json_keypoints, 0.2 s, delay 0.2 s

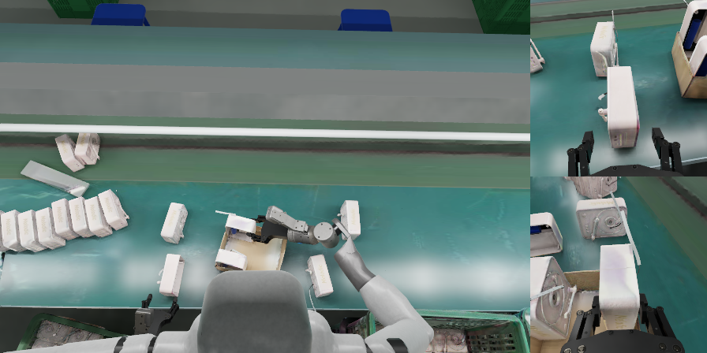R 381 24 126, 23 87 -44, 97 -26 0, 42. L 157 295 104, 89 -9 -44, -10 -100 0, 71. Camera 22 1 1258, 44 -1 -90, 1 -100 2
{"right": {"points": [353.4, -80.5, 178.5, 350.9, 31.9, 126.2, 411.2, 15.9, 126.2]}, "left": {"points": [49.4, 305.3, 156.4, 152.1, 249.2, 103.4, 161.2, 340.2, 103.6]}}

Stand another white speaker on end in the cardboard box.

{"right": {"points": [353.8, -80.5, 162.2, 371.9, 26.4, 109.8, 391.2, 21.3, 109.8]}, "left": {"points": [49.4, 305.1, 156.6, 152.0, 248.9, 103.5, 161.0, 340.4, 103.7]}}
